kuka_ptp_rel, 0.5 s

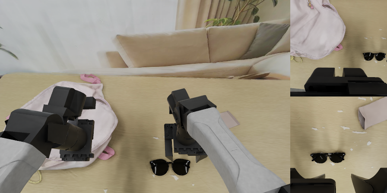R joints 15 112 98 -69 3 16, 349 -127 103, 14 -2 -99, -3 -100 2, 74. L joints -13 92 95 -70 -5 -11, 317 156 199, 39 -1 -92, -1 -100 0, 0. Camera 91 -38 700, 67 5 -74, 0 -100 -6

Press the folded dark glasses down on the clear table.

END
